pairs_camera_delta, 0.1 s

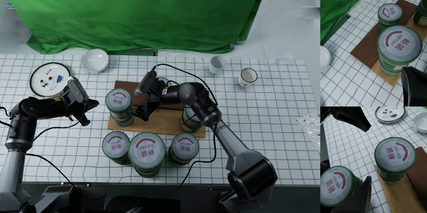R -72 -21 747, -73 8 68, 39 -77 51, 97. L -225 -10 748, 55 -10 83, 53 81 -25, 0. Camera 938, 2 -38 -93

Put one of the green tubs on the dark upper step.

R: position x=-12 y=+0 z=+17 rotation rx=+4.6 ry=-1.1 rz=-5.3 grip=+1 | L: position x=-6 y=-8 z=+15 rotation rx=-1.5 ry=+0.1 rz=-1.6
